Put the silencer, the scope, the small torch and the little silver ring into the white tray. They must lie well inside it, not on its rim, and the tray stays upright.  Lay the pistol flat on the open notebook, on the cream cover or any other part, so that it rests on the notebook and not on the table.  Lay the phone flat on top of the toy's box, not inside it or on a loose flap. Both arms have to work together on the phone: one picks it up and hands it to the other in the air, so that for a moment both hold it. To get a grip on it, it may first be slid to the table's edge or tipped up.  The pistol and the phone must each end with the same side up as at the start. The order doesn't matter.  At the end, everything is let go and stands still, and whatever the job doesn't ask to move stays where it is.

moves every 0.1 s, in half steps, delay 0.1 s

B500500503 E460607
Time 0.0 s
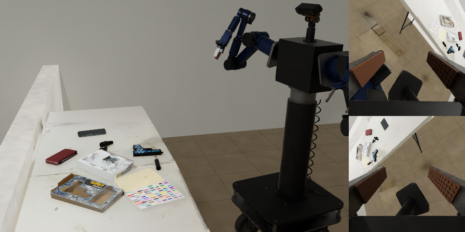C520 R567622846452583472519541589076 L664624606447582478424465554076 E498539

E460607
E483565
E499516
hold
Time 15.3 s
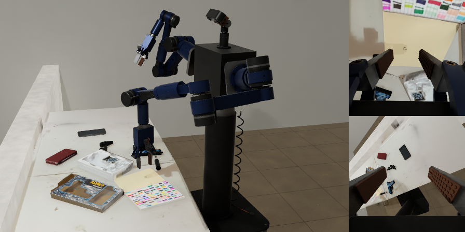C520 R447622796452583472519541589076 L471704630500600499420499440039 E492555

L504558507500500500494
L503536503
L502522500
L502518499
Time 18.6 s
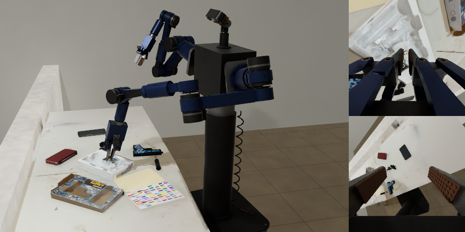C520 R446622795452583472519541589076 L424702649468594509409473468010 E492555

L495544503
L502526500
L502508500
hold
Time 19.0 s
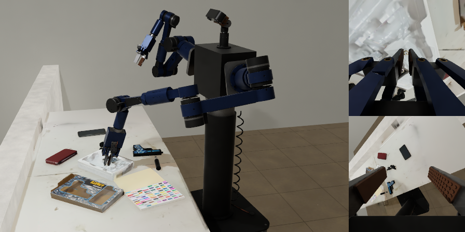C520 R446622795452583472519541589076 L424708650468594509409472469010 E492555

hold
L500500500500500500514
L500500500500500500514
L500500500500500500511
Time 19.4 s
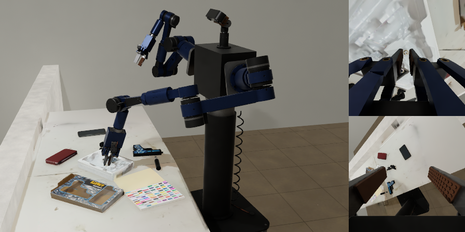C520 R446622795452583472519541589076 L424708650468594509409472469020 E492555

hold
hold
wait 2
L500472500
L500442500499502498500
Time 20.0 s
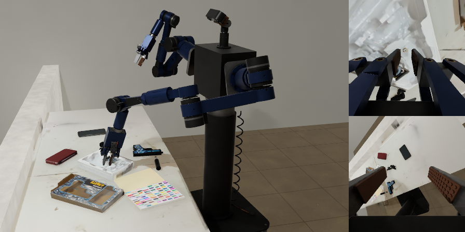C520 R446622795452583472519541589076 L424707650468594509409472469022 E492555

L526428504496504491500
L553426511496506484500
L586458518494508484514
L608490521493508486514
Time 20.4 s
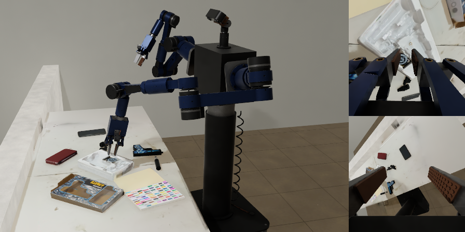C520 R446622795452583472519541589076 L435694652477597507406480474026 E492555

L618504522494508484523
L618506522494506484516
L620504524496506484510
L620504522496508484500
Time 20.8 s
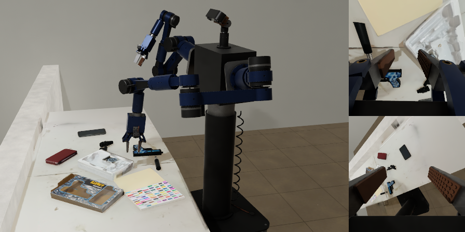C520 R446622795452583472519541589076 L461695657490599503403491479048 E492555

L611504520495508486514
L602504520495506486514
L571502514496504491511
L539500508497504495500
